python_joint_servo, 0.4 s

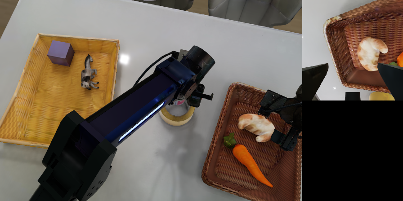R joints -22 116 65 -19 -7 -81, 397 -371 145, 34 1 -94, -83 46 -30, 83. L joints -41 151 125 -46 -8 -24, 455 -86 138, 29 -7 -95, 23 97 0, 46. Camera 147 -26 895, 35 2 -94, 5 -100 0
right.servo_j([-0.380, 2.031, 1.140, -0.335, -0.125, -1.412])
right.gripper.move(0.083)
left.servo_j([-0.720, 2.640, 2.185, -0.804, -0.136, -0.420])
left.gripper.move(0.046)

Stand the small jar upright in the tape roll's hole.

right.gripper.move(0.084)
left.servo_j([-0.732, 2.663, 2.217, -0.826, -0.140, -0.422])
left.gripper.move(0.031)
